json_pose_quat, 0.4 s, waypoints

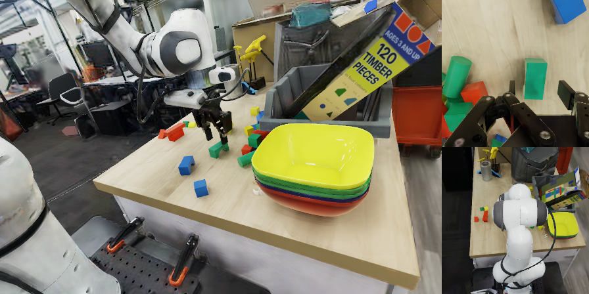R 480 -59 51, 1 0 -100, 24 97 0, 60. Camera -24 -416 356, 72 50 -48, 47 -86 -19
{"arm": {"position": [0.480, -0.059, 0.051], "rotation": [0.004, 0.122, 0.993, 0.000], "gripper": 0.060}}

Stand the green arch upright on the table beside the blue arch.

{"arm": {"position": [0.479, -0.059, 0.025], "rotation": [0.000, 0.135, 0.991, 0.000]}}
